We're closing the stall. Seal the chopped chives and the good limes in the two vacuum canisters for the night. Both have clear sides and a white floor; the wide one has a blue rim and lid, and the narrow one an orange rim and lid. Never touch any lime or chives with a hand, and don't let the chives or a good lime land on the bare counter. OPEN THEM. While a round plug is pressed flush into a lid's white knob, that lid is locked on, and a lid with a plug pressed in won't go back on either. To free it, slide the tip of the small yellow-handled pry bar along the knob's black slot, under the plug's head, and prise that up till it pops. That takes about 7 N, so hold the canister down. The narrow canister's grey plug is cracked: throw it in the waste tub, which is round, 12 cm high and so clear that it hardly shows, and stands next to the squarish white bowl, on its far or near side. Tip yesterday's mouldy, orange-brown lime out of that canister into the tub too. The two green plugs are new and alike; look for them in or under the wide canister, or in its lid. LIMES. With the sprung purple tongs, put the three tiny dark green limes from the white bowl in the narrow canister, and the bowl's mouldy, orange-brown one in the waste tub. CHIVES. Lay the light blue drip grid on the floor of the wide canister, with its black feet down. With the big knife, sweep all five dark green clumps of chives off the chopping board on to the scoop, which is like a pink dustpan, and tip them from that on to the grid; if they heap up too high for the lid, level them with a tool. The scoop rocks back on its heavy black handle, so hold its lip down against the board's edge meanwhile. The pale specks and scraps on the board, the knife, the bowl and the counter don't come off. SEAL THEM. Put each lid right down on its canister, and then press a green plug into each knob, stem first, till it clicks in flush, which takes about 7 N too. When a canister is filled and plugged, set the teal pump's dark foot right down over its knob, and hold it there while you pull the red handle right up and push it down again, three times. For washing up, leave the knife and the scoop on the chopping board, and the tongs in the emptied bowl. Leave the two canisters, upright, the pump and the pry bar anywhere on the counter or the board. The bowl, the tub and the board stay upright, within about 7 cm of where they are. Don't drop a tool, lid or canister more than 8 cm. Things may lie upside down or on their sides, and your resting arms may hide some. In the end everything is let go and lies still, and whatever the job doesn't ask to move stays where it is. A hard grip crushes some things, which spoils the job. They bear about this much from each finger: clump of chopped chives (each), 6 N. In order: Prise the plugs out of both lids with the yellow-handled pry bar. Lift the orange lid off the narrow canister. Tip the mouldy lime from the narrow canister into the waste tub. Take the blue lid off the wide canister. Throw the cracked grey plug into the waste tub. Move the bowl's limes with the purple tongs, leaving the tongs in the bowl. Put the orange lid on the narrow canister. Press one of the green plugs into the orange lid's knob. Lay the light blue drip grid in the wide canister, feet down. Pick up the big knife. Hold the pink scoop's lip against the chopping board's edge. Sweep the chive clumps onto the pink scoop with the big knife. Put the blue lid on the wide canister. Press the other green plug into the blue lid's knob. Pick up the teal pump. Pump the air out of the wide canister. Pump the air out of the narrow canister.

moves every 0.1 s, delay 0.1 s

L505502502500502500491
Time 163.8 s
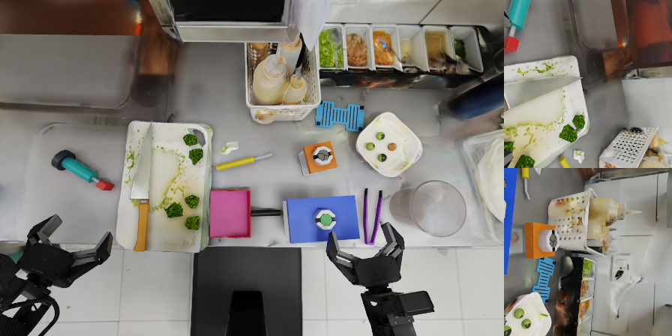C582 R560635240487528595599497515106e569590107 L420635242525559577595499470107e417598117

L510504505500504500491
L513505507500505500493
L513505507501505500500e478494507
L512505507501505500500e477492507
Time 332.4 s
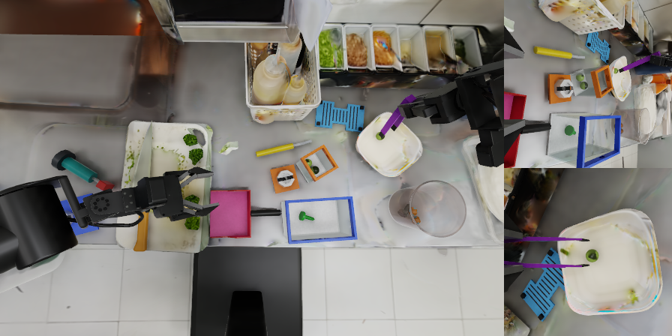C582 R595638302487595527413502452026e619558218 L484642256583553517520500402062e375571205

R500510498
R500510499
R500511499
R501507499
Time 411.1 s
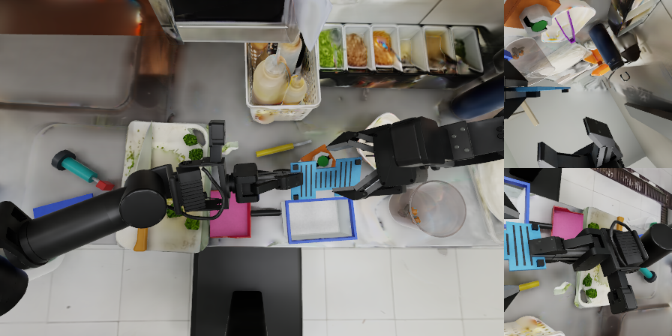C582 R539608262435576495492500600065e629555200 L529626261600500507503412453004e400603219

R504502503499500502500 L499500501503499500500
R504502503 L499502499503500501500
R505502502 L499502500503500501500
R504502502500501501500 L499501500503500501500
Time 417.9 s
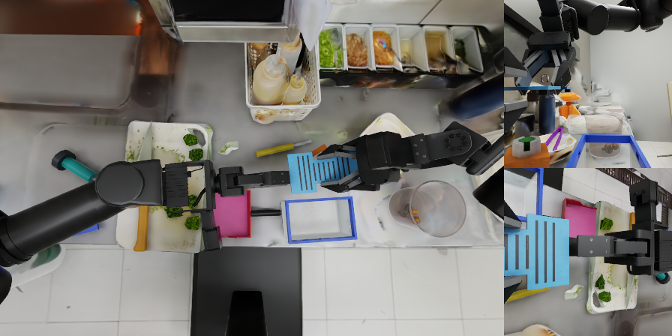C582 R541626263433574495492500600047e628560202 L522626260600498508502600499025e397598220

R501503495500500499490 L494501500
R502506489500500497490 L495501499499499500500
R502507485500500496490 L494501499
R501506486500500496490 L494502499499498500500
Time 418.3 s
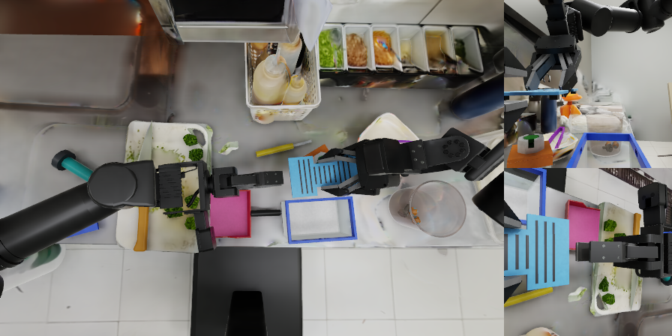C582 R541628261435576495493500600047e628560200 L519626260600498508502600499025e395597219

R501506486500500496490 L494502499
R502507486500500496490 L494502499498499500500
R502506487500500496490 L494501499
R501506487500500496490 L494502498498498500500
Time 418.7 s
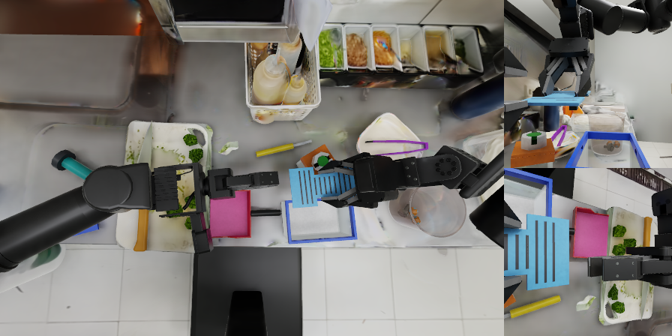C582 R542630256440580496493500600047e629560198 L517626260599498510502600497025e393597217

R501506487500499496490 L493503498496496500500
R502507486500499496490 L492504498495495500500
R502507486501500496490 L492504498495495500500
R501507485500500496490 L492504497495496500500
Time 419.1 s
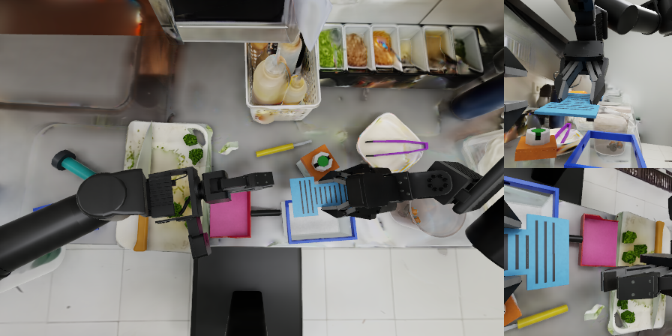C582 R543633251445583496493500600047e630560196 L514627259599499516502600492025e390596214

R501506485500500496490 L492504497495496499500
R501504490 L494504498497496500500
R501505489500500497490 L495503498497497500500
R502507487500500496490 L495503498496497499500
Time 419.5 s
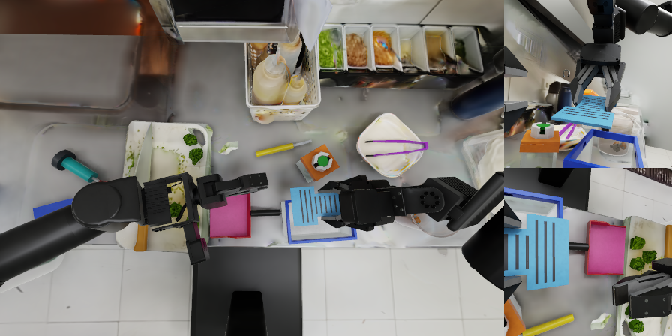C582 R543635246449586497494500600047e630560194 L512628259598499521504599487025e388596211

R501507485500499496490 L495504499496496500500
R502507486500500496490 L495503498496497500500
R502507485500500496490 L494503498497497500500
R502507484500500496490 L494503499497496500500
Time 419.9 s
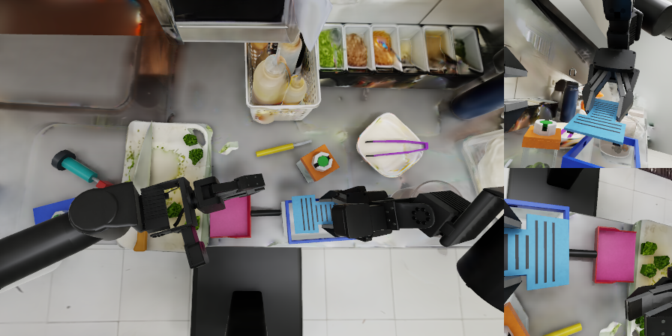C582 R544638241454589498494500600047e631560193 L510629258597500526505598482025e386596208

R501507485500500497490 L495503498496497499500
R500504491 L492505497494495499500
R500502496 L488506497492492499500
R500501498 L489506495493493500500
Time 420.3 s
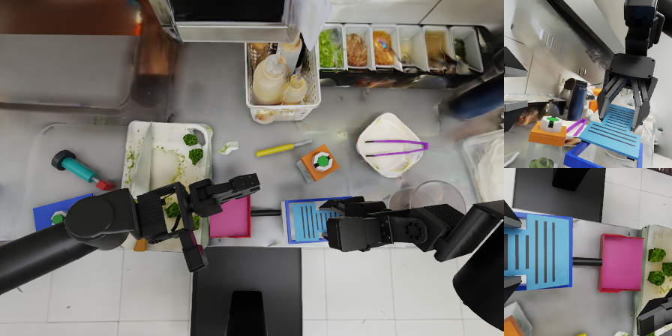C582 R545640237457590498494499600047e631561192 L507630258594501533507597475025e384595205

R500501498 L489506495492493500505
R500501498 L488507496491492499505
R500501498 L490506495493493499500
L489506495493493499500
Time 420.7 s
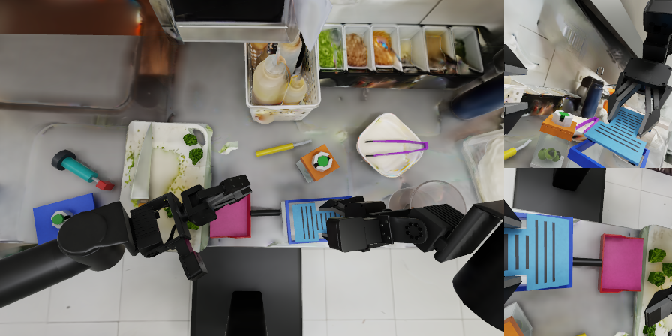C582 R545640237457590498494499600047e631561192 L502632258590505543511593466029e381594200

L487507495491492499500
L489507496492493500500
L489506495492493499500
L488506495491491499500
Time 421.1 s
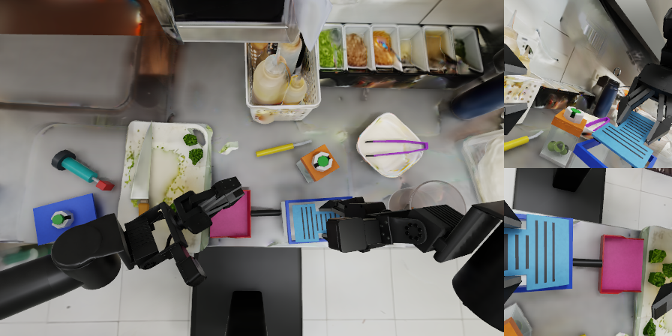C582 R545640237457590498494500600047e631561192 L498634257585509552517589457029e379592197

L489506495492493500500
L490506494492494499500
L487507496491492499500
L490505496493493499500
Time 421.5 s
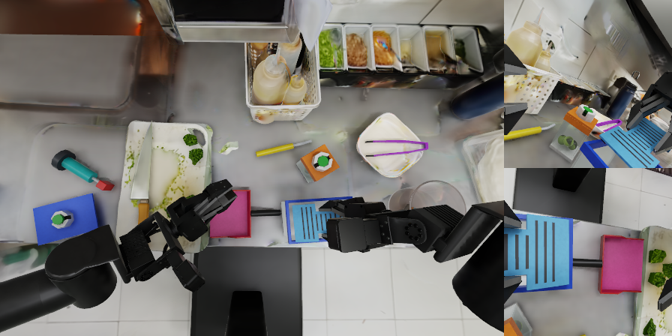C582 R545640237457590498494500600047e631561192 L493636256579515560523583449029e377590193

L490505496493493499505
L487506496491491499505
L489505496493493499500
L490504496493494499500
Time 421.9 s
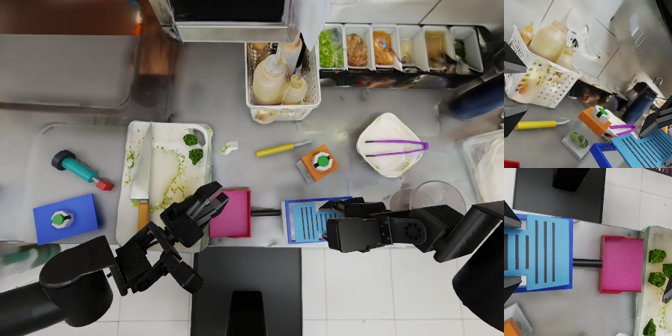C582 R545640237457590498494500600047e631561192 L488638255572521566531576443033e376588191

L488506497492492500500
L490504497494493500500
L491504496493493499500
L488506496491492499500
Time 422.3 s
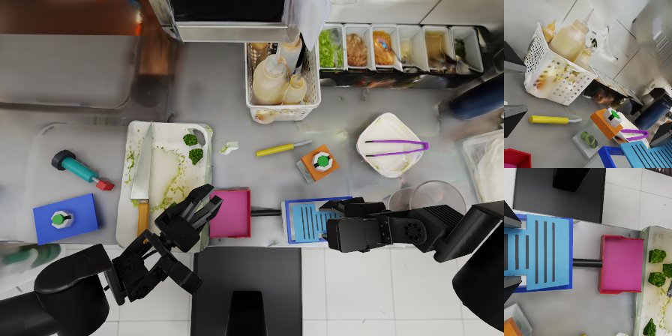C582 R545640237457590498494500600047e631561192 L484640254565527571537570439033e375587189

L491504496494494499500
L490504497494494499500
L488506496491492499500
L490503497494494500500
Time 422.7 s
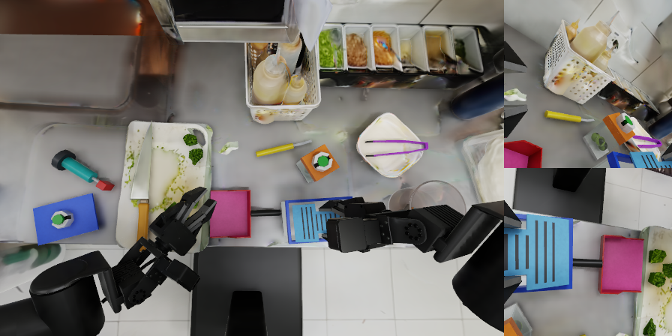C582 R545640237457590498494500600047e631561192 L479642253557535574545562436033e374585188

L491503497494494500500
L487506497492492499500
L491503498494494499500
L491504498494494500505
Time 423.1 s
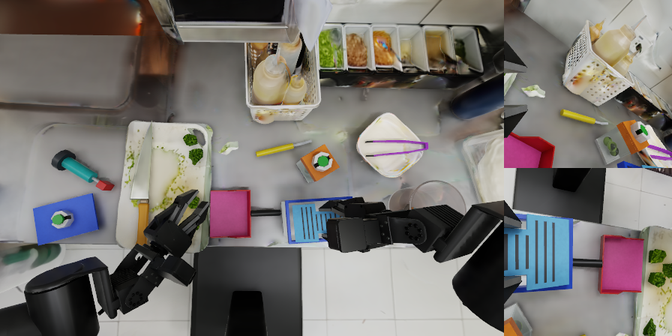C582 R545640237457590498494500600047e631561192 L475644252550542576552555435033e373584187

L489504497492492499505
L491503497494494499500
L490503498495494500500
L487506497492492500500
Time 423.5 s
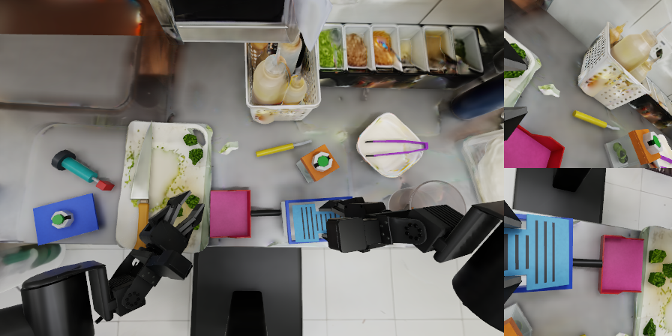C582 R545640237457590498494500600047e631561192 L471646251543549576559548435038e373582187

L491503498494494499500
L491502498495494499500
L488505497492492499500
L490504498494494500500
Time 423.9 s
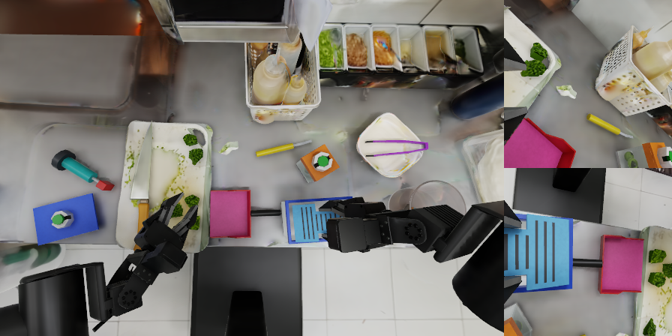C582 R545640237457590498494500600047e631561192 L466648250536557574567540437038e372581187

L490502499495494500500
L488504498492492499500
L490502500494494499500
L489502501495493500500
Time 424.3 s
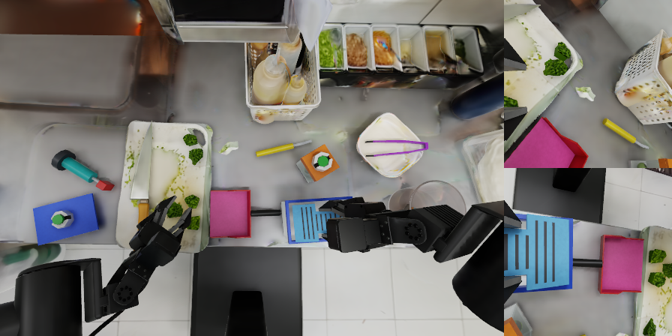C582 R545640237457590498494500600047e631561192 L462650248529565570573532440038e372579187

L487504499493491500500
L490503500494494500500
L489503501494493499505
L486504500493491499505
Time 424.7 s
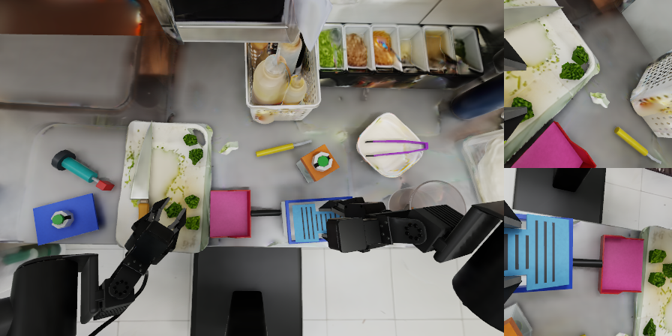C582 R545640237457590498494500600047e631561192 L458652247522572566579526445038e371578187

L488503500494493500500
L488503500494493500500
L486504500493492500500
L487504501494493500500
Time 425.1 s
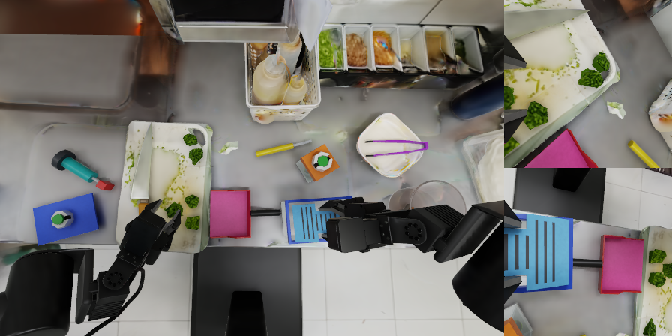C582 R545640237457590498494500600047e631561192 L453654245516579559585519452042e371576188

L488503501494492499500
L486504499492491499500
L487503500494493500500
L487503501494493500500
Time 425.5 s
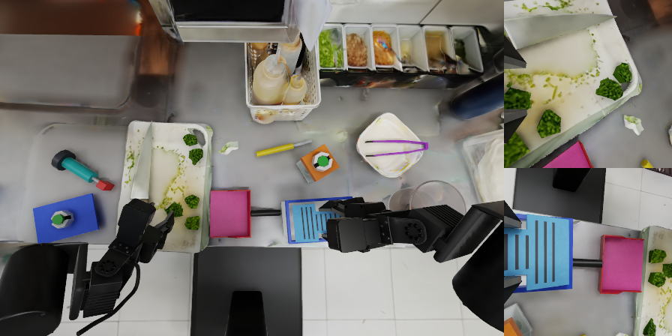C582 R545640237457590498494500600047e631561192 L449656244511585551591513460042e371575188

L486505499492491499500
L487503502494492500500
L488503501494493500505
L488504500493492500505
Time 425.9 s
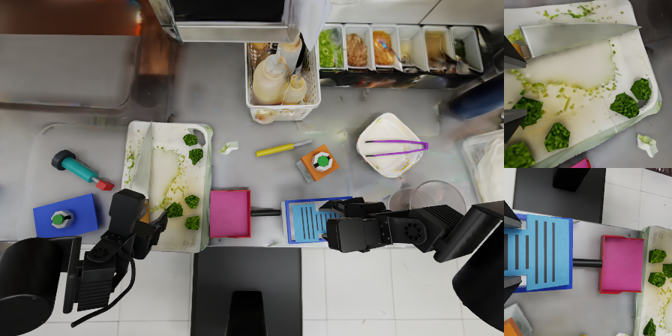C582 R545640237457590498494500600047e631561192 L444658243507590542595508469043e370573188

L487504501495493500500
L489503501495494500500
L489503499494494500500
L490503501495494500500
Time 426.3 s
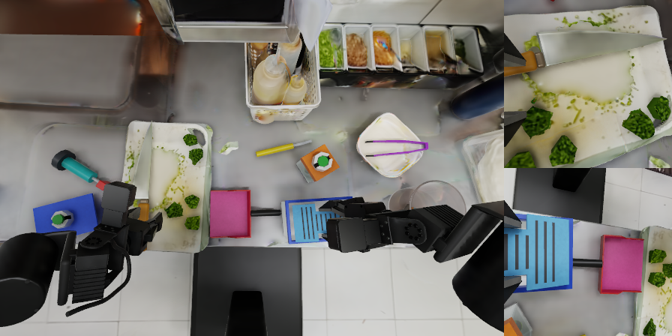C582 R545640237457590498494500600047e631561192 L440660242503594534597505478046e370572188

L491503500496495500500
L492502501497495500500
L493502500496495500500
L493502501497496500500
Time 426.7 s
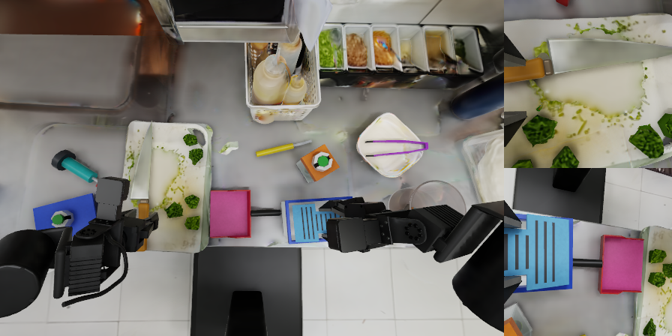C582 R545640237457590498494500600047e631561192 L437661241501596527599503485046e370572188

L494501501497497500500
L494501500497497500500
L494501502498497500500
L495501501498497500500
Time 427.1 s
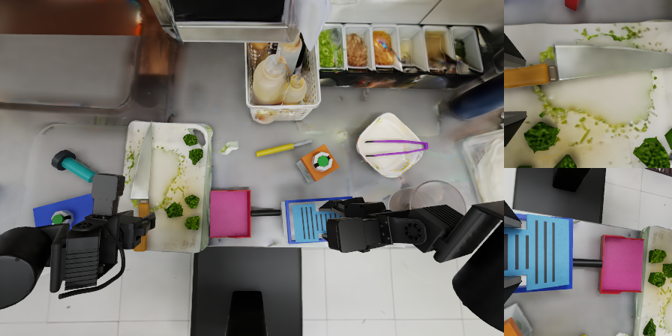C582 R545640237457590498494500600047e631561192 L435662241501597522599502489046e370572188

L495501501498497500500
L495501501498497500500
L494501501498497500500
L494502500498497500500
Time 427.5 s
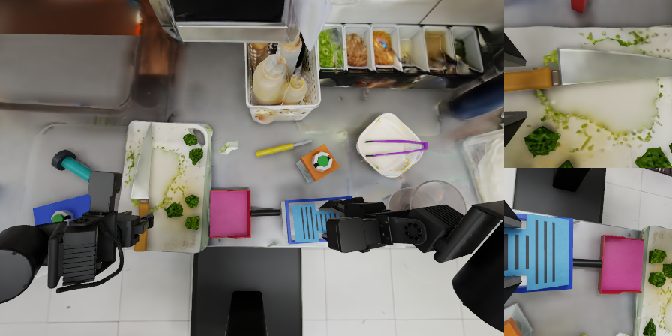C582 R545640237457590498494500600047e631561192 L434663240501598519600501493046e370572188

L494502500498497500500
L495502500497497500500
L494501500497497500500
L495501501498497500500
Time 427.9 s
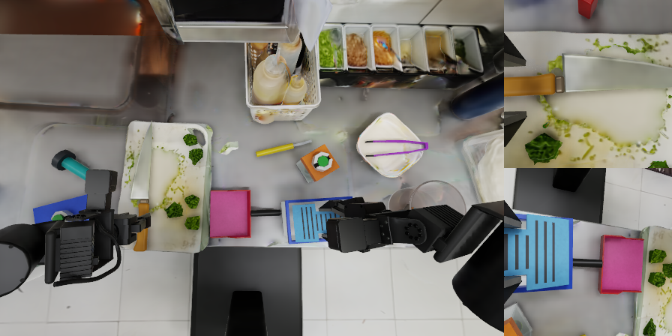C582 R545640237457590498494500600047e631561192 L432663240500599515600500498046e370571188

L497500502
L498500502
hold
hold
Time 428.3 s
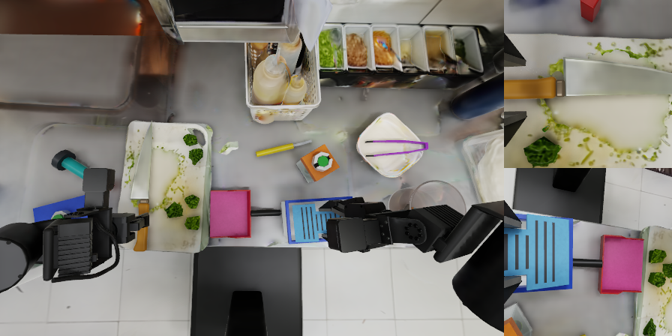C582 R545640237457590498494500600047e631561193 L431664240500599513600500500046e370571188

hold
R501503501
R502507502499501499490
R501510501500501492490
R500512500501501485490
R494511499501498483490
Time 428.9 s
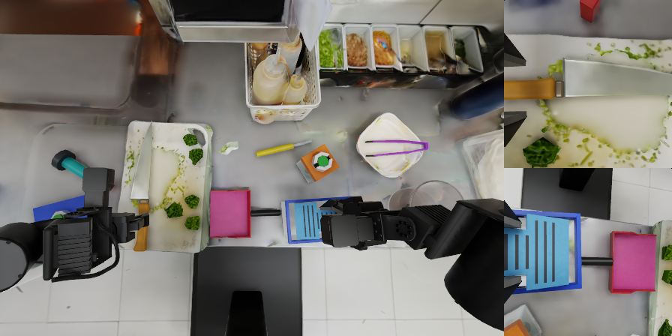C582 R546644237465594498497501600047e628561199 L431664240500599513600500500046e370571188

R492511501502498482490
R491513501502498483490
R489514500501498484490
R490517500500499490490
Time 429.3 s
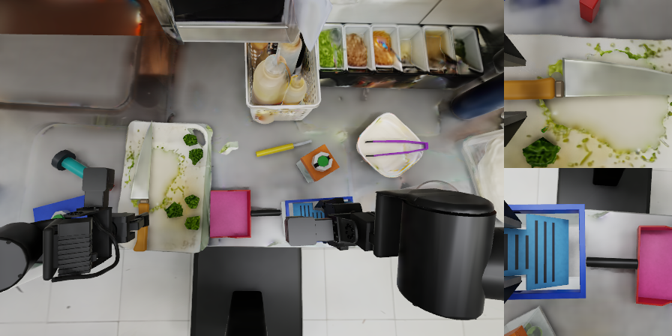C582 R545649237492600500496500600047e616563221 L431664240500599513600500500046e370571188

R489519499500499496490
R495520498499500497490e485504513
R495517498e488496511
R500513502
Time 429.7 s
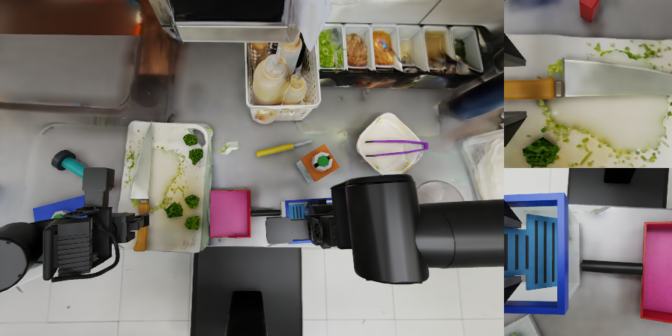C582 R541657237499600499495501600047e607568230 L431664240500599513600500500046e370571188

R500507501
R499506500
R498507500e492490507
R499508500e491488509
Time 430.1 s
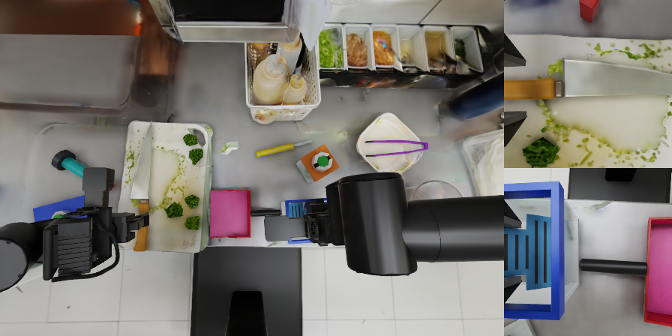C582 R541660237499600499495501600047e605568232 L431664240500599513600500500046e370571188

R502506503
R500506502
R498507501
R499505500500500499514e494496505
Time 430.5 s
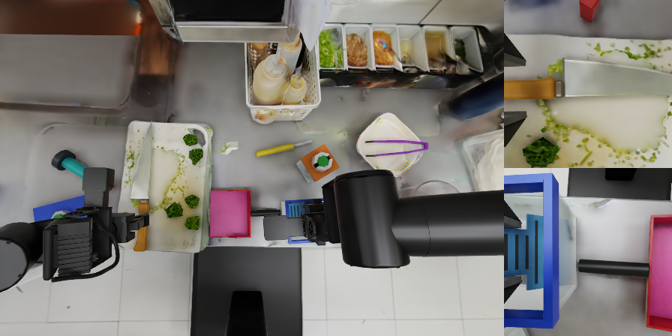C582 R541663237499600500495500600047e604565233 L431664240500599513600500500046e370571188

Re495494504
R500499502
R500499502
R500499502
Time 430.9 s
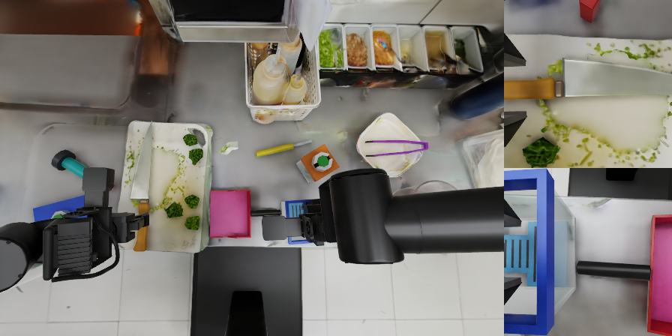C582 R541664237500600499495501600050e602565234 L431664240500599513600500500046e370571188

hold
hold
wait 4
R499494500 L500503500502500500500
R499488500 L500506500504500500500
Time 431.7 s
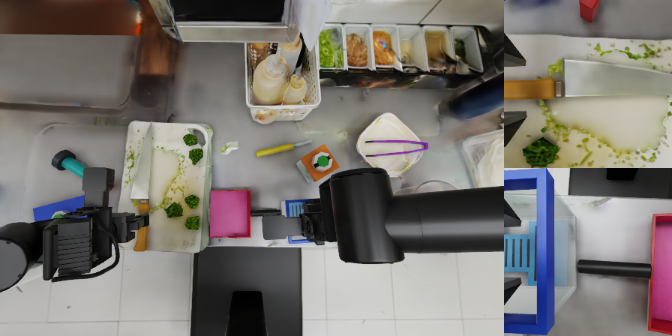C582 R541664237501600499496501600050e602564234 L431664241500599515600500500046e370571188

R499484500 L500509494502500500500
R500484501 L499509493502500500500
R499486501e499481501 L499508495502500500500
R500487500500500500496e498479502 L499509495
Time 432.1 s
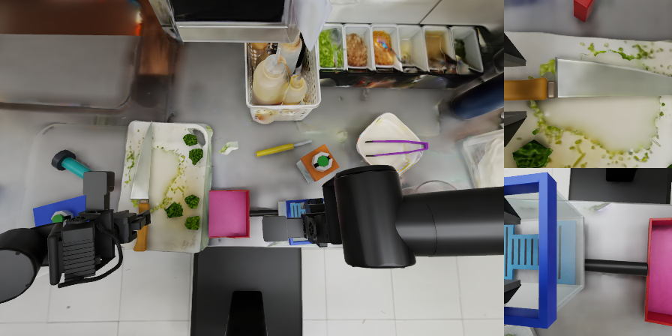C582 R541658237500600499496501600057e603561234 L431666241500598521600500500046e370571187

R502486501501499500492 L500509496
R501486500500500500494 L500509497
R501486498 L500509498
R501487499 L500509498
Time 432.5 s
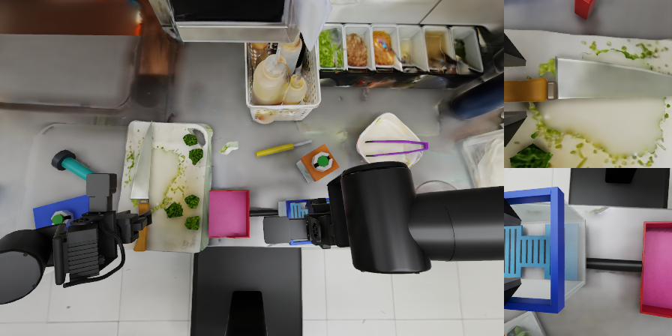C582 R541652237500600500496500600052e602554235 L430669241500598521600500500046e370573187

R495490500e494484503 L501509498
R490493501e487484507 L501509498
R489494504 L500509498
R489495503 L500509498
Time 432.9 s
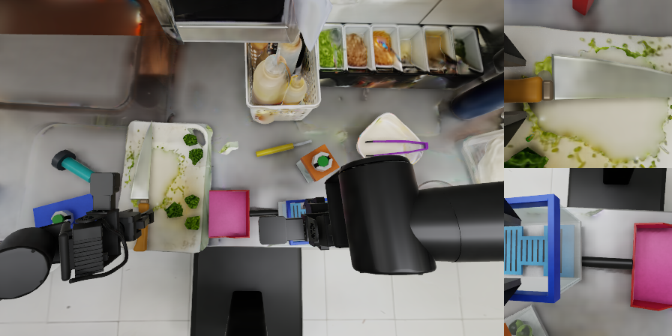C582 R538648238500600500496500600052e600549236 L430672242500598521600500500046e371575188

R487494502 L500508497
R487497502499500501500 L500506497499500500495
R486499503 L500503496499500500495
R486501502498500501500e487494506 L500502496499500500495
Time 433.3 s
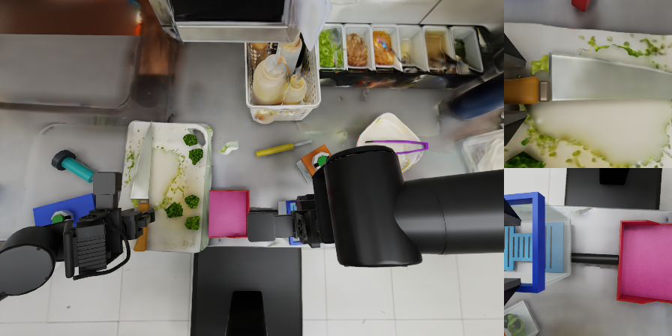C582 R533646239499600499496501600052e595548239 L430674242500598521600500500044e371576189

R485502500e487494506 L500502497499500500495
R488501502499500501500 L501501497499500500495
R487501502 L501501497500500500495
R489501501498500501500 L500501497500500500495
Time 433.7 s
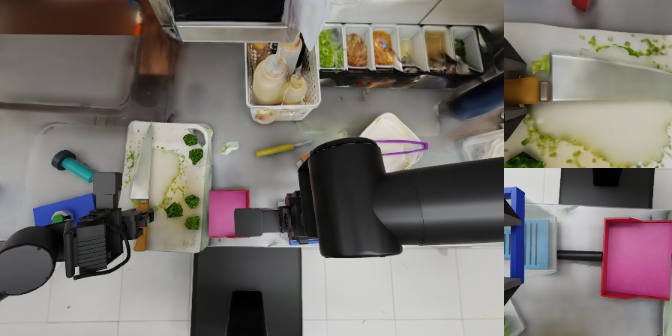C582 R527646241498600498496502600052e590546241 L430674242500598521600500500038e371576189

R488502500497500501494 L500501498499500500495
R486503501497500502494 L500500499500500500495
R485504501497500502500 L500500501501500500495
R485505499496500502500 L500500500500500500495
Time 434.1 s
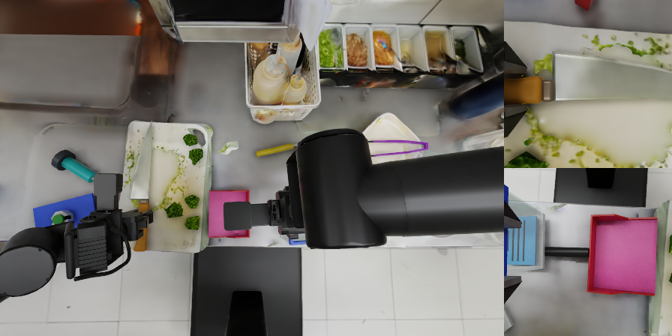C582 R522646242496600495496505600047e587547243 L431674242500598521600500500032e371576188

R486504500497500502500 L500500499499500500495
R486504501497500502500 L500500500500500500495
R491503499 L500500501501500500495
R493507499497500502495 L500500501500500500495
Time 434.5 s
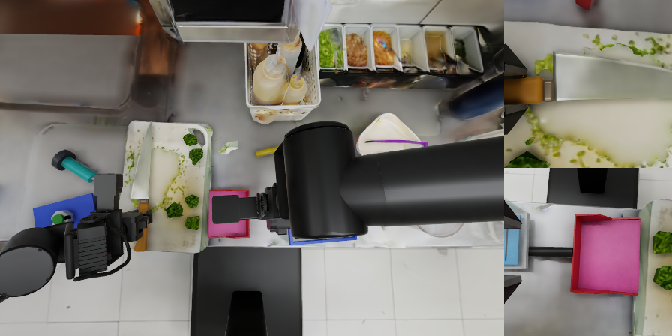C582 R516647243493599492495508600047e584548244 L430674241500598521600500500029e371576188

R493512498495500503495 L500500499499500500509
R494515498495501503500
R496515498495501503500
R496513497495501503500
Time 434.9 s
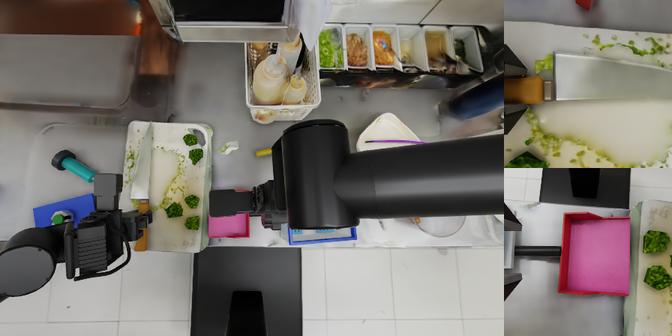C582 R513651244488598487495512599042e583551245 L431674241500598520600500500029e371576188

R498511497496501502500
R499511497497500501495
R501511498497500501495
R501511497496500501500
